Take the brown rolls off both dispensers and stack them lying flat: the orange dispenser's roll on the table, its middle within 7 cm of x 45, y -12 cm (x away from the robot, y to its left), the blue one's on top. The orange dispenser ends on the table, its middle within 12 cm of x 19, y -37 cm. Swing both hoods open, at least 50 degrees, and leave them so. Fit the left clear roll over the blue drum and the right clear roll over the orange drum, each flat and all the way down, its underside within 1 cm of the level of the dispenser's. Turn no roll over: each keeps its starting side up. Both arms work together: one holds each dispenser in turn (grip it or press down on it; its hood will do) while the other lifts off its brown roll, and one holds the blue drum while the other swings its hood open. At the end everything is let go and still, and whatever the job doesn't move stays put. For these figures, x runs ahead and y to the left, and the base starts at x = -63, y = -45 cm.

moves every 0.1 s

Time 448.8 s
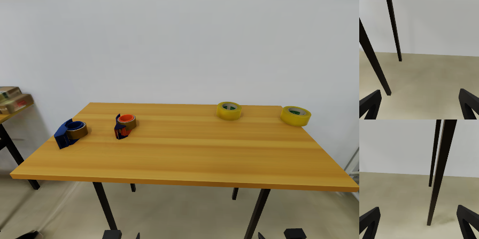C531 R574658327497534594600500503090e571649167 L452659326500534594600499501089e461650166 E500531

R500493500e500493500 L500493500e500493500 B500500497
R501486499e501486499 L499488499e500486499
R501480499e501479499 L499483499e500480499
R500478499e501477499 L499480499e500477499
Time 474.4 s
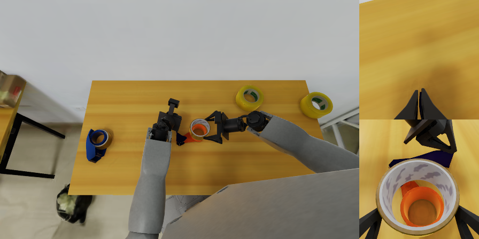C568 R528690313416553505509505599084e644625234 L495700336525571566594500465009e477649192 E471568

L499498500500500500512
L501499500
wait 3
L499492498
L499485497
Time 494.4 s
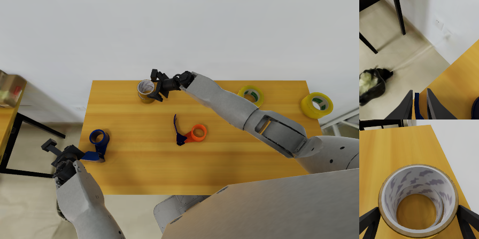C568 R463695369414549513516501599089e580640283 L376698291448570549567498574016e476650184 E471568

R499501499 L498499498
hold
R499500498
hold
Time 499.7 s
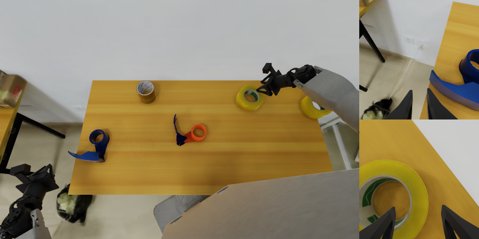C568 R601695371455583532558501581053e656611257 L374675272475556579595500530016e451635141 E471568

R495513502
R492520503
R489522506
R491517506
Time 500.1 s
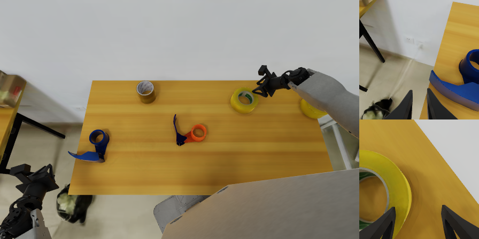C568 R598700374453582532557500582054e652614259 L374675272475556579595500530016e451635141 E471568

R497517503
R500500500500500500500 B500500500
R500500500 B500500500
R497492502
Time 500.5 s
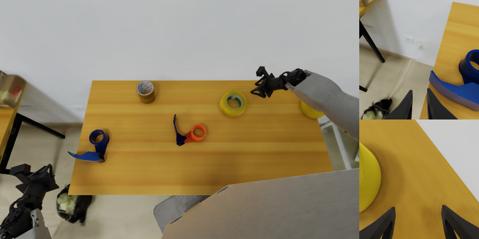C568 R597702373453583532557500582054e651616259 L374675272475556579595500530016e451635141 E471568

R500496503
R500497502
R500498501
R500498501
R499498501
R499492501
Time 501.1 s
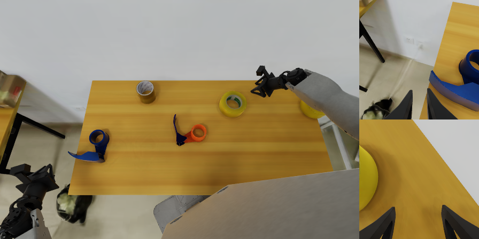C568 R597702374453582532557500582054e651615260 L374675272475556579595500530016e451635141 E471568

R500485501
R497478497
R493475493
R480484481499500499500
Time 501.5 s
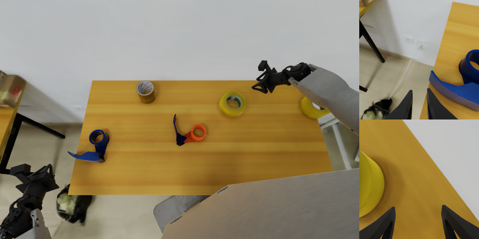C568 R595693374453582533557499582054e653613258 L374675272475556579595500530016e451635141 E471568

R469492473498501498500
R463496469
R462499467
R471506476498500500500
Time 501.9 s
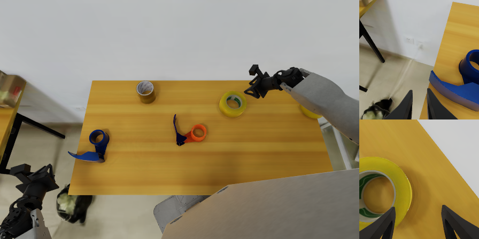C568 R583691365454583533558500582054e653615253 L374675272475556579595500530016e451635141 E471568

R477511485
R488513495
R492508503
R498505503
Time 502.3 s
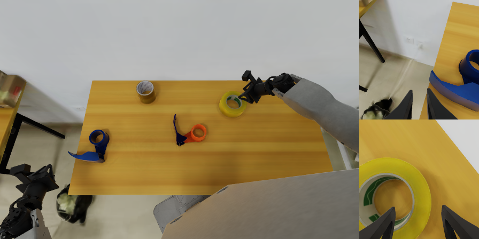C568 R578695362455584531558501582054e650618253 L374675272475556579595500530016e451635141 E471568

R500501502
hold
R499501498
R499501498
R499501498
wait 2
